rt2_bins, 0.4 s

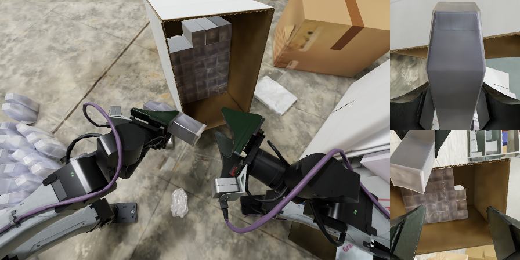R 194 -83 391, 61 78 -13, 25 -3 97, 86. L 254 39 311, 84 -37 -40, 34 -22 92, 49. Camera 54 -6 728, 37 -4 -93, -5 -100 3

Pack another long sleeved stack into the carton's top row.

0 128 128 128 128 128 128 0 130 124 142 117 126 136 236
